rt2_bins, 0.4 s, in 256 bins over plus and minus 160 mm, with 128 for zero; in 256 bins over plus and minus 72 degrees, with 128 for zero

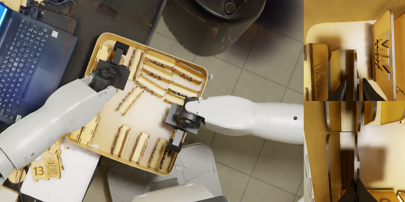R 297 -89 73, -13 11 -99, 57 82 2, 3. L 514 71 76, 32 -20 -93, -57 -82 -1, 21. Camera 298 9 1466, 6 -2 -100, -22 -98 0

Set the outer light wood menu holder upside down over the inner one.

0 133 133 176 129 130 127 255 122 128 163 123 125 128 181
